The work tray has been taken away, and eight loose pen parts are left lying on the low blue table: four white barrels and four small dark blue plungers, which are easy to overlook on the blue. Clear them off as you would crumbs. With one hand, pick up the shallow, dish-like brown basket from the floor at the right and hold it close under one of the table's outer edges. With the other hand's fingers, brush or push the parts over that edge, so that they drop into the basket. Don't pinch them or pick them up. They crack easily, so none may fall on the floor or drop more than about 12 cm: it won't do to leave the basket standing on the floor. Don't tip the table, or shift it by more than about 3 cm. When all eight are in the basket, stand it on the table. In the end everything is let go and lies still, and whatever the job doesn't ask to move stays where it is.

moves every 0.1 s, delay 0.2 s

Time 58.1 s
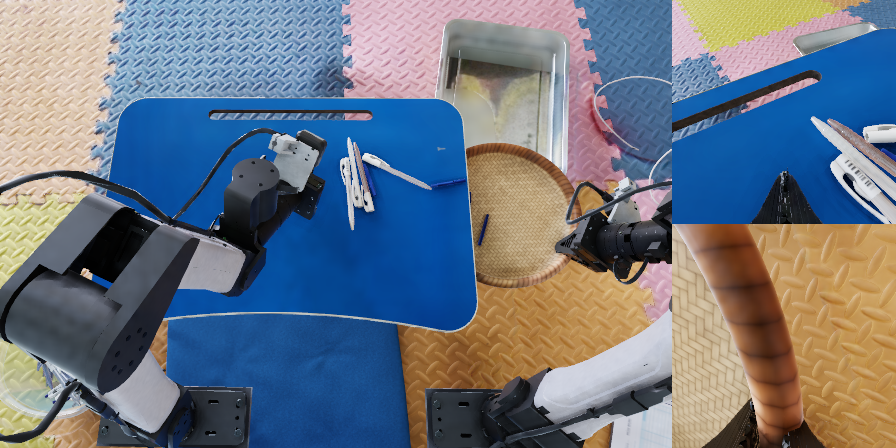C572 R592695303467593518582537456011 L489673335545543578586502449000

hold
R501500502 L502499505500493500500
R501500504 L503499509500486500500
R503500507 L511500511502489498500
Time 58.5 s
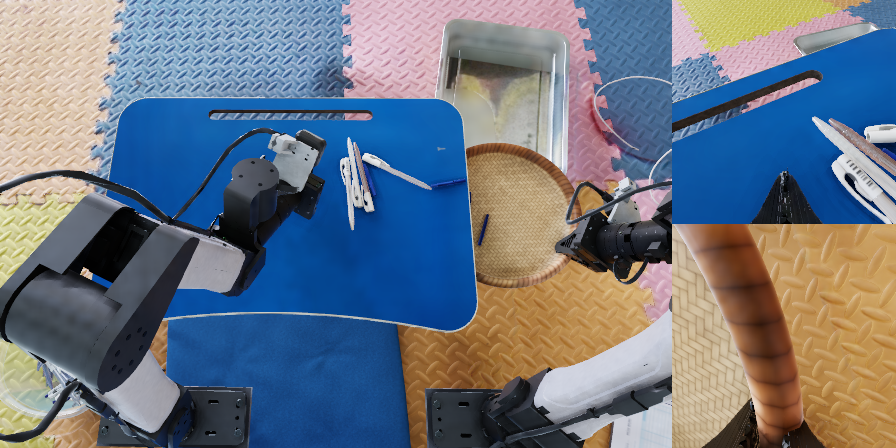C572 R592695303467593518582537456011 L489673335545543578586502450000

R503501508500499500490 L519501510505494495500
R502503505 L512511507503497496500
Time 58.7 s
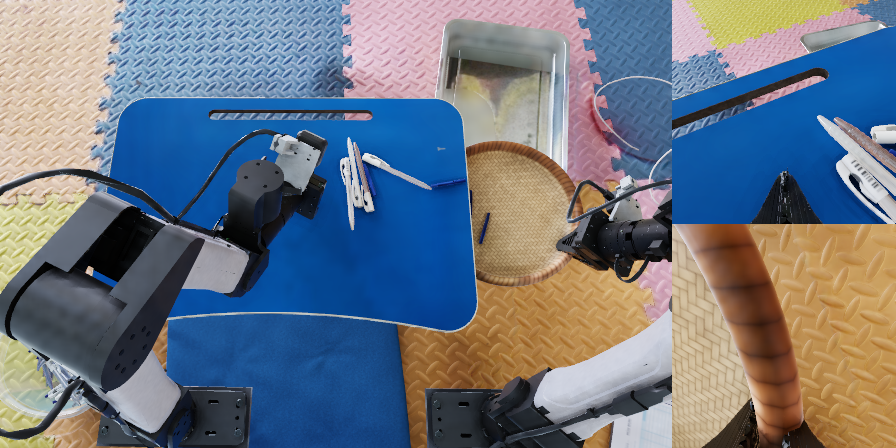C572 R592694304468593518582537457011 L490674336541543580588503453000

R500504501 L507518504502498497500
R498504498 L507522499497496500500
